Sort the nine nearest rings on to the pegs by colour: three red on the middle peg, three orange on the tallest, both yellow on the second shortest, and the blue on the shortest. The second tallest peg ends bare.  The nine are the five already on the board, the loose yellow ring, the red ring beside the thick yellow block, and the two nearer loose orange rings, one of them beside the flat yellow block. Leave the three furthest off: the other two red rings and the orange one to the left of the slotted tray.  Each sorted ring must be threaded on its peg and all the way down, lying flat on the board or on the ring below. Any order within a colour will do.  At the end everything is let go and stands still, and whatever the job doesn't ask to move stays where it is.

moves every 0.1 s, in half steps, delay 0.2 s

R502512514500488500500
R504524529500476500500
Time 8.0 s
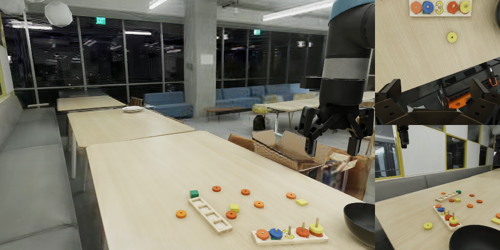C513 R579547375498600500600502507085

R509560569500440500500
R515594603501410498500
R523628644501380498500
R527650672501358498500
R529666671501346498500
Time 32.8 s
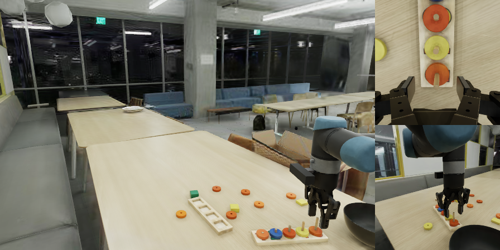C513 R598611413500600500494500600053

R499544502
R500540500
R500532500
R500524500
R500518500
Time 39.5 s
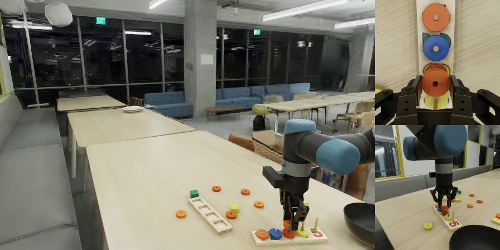C513 R578613412500600500493500600034

hold
R500508500
R499514502
R499518502
R499518502
R499516502
R499514502
R499510502
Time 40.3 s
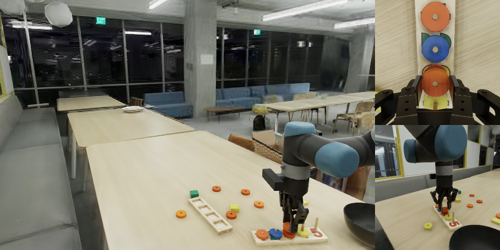C513 R578615412500600500493500600034

R499506502
hold
hold
R500500500500502500519
R500498500501500498519
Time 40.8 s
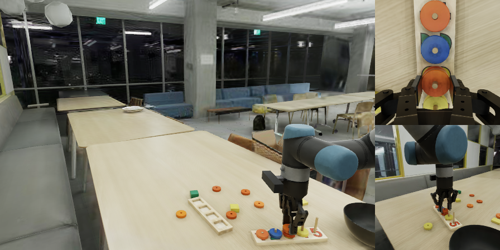C513 R578617412500600500493500600034

R500498500500500500519
R500498500500500500519
R500490500500500500512
R500480500
R487462500
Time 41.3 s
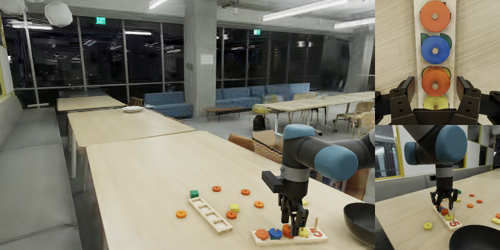C513 R578617412500600500493500600053

R471448500
R431448496
R395452492
R386474492
R391494492
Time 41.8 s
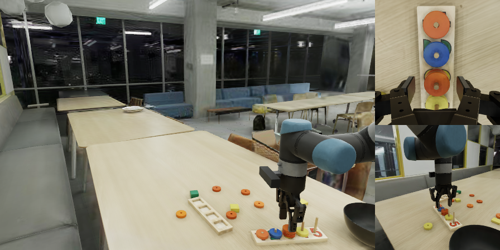C513 R574612412500600499493501600052

R417506494
R438510495
R459510498
R471506500
R484504501
